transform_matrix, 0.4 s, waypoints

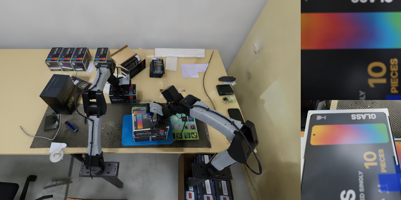R 207 26 201, -8 72 -69, 99 12 1, 98. L 487 223 81, 3 -41 -91, -100 -7 0, 93. Camera -169 30 925, 57 1 -82, 2 -100 0
right matrix: -0.087 0.993 -0.080 0.207 0.688 0.118 0.716 0.026 0.720 0.007 -0.694 0.201; gripper: 0.098
left matrix: 0.066 -0.997 0.032 0.487 -0.908 -0.074 -0.411 0.223 0.413 -0.002 -0.911 0.081; gripper: 0.093

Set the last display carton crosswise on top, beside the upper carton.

right matrix: -0.168 0.986 0.009 0.210 0.609 0.097 0.787 0.020 0.775 0.138 -0.617 0.270
left matrix: 0.037 -0.995 0.089 0.485 -0.901 -0.072 -0.428 0.220 0.432 -0.064 -0.899 0.115; gripper: 0.052
